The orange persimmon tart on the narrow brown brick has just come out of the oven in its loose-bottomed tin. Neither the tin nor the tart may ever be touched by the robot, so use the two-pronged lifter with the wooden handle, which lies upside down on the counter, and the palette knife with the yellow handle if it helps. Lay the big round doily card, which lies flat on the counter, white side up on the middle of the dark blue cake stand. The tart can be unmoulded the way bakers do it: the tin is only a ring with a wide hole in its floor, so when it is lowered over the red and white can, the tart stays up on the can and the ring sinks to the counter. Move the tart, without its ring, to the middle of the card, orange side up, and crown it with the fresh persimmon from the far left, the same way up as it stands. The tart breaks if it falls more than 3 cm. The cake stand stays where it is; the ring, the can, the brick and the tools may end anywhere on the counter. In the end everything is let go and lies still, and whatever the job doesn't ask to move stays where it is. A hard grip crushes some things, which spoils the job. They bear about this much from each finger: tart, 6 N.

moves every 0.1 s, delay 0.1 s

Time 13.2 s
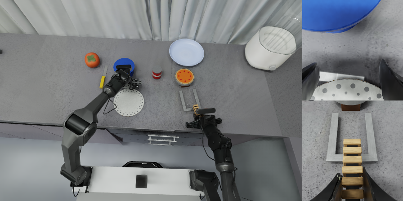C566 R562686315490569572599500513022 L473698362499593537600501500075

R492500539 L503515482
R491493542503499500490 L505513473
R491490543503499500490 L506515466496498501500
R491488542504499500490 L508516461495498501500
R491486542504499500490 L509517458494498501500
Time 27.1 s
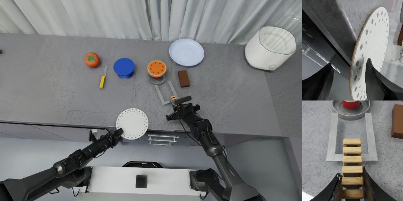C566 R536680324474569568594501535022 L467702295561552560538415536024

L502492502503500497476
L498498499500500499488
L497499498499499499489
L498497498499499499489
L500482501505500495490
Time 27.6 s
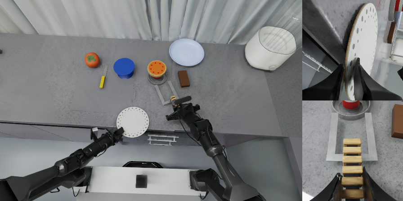C566 R536680324474569568594501535022 L469699296564546562534411531011

L503467504510499490490
L504455506513499487490
L504449508515499485492
L503447514514497487495
L503445520513496488500
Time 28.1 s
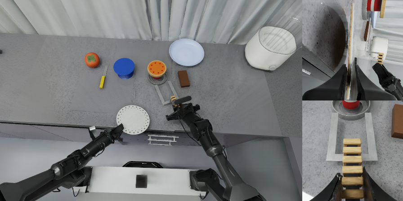C566 R536680324474569568594501535022 L471686299568528567520404520004

L504436535513493489500
L503434546512491490500
L500440555510489492497
L498448559508488494497
L494457563507488495497
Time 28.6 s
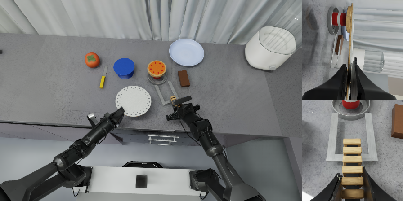C566 R536680324474569568594501535022 L473666318561513578509401510004

L491462566507488496497
L485471568507487496497
L482476568508488496497
L478482566509488495497
L475484564510488495497
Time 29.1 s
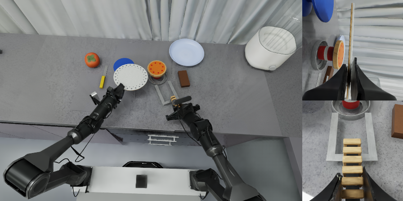C566 R536680324474569568594501535022 L470665345547514587507401512004

L474485555511490496497
L474485547511491496497
L478481534511493496497
L482477524510495496497
L489469512510497497497
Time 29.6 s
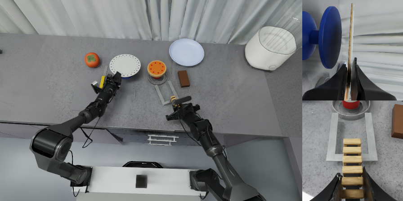C566 R536680324474569568594501535022 L462675367535514593505401512004

L493462504511499496497
L496458499511500496497
L496456498511500496497
L496457498511500497497
L496457497511500497497
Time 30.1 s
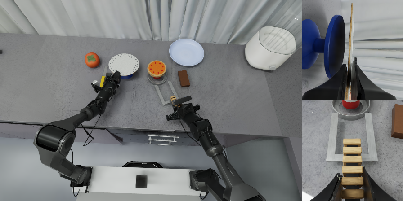C566 R536680324474569568594501535022 L461677370533513593504401513004

L497461497510500497497
L499471497507500498497
L499485498504500499497
L500495499
hold
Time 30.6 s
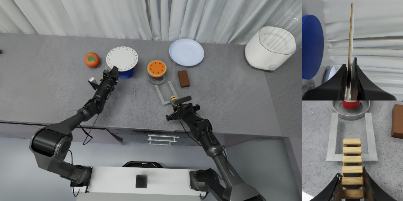C566 R536680324474569568594501535022 L460667370533504594501400503004

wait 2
R495497512 L499513501496500501497
R489493524501500500490 L499525502493500502497
R485490533 L499534502491499503497
R483488535502500500490 L499541502489499503497
R483487535503500500490 L499540501490500503497
